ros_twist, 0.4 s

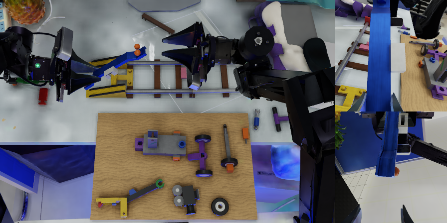R 414 -22 186, 4 100 7, -98 3 21, 33. L 393 142 116, 0 -97 -25, -98 -6 21, 22. Camera -5 -2 855, 37 -2 -93, -4 -100 1

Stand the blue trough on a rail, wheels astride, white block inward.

right_twist: {linear: {x: -0.002, y: 0.025, z: -0.007}, angular: {x: 0.01, y: 0.00, z: 0.11}}
right_gripper: {position: 0.035}
left_twist: {linear: {x: 0.000, y: 0.000, z: 0.000}, angular: {x: -0.01, y: -0.01, z: 0.00}}
left_gripper: {position: 0.000}
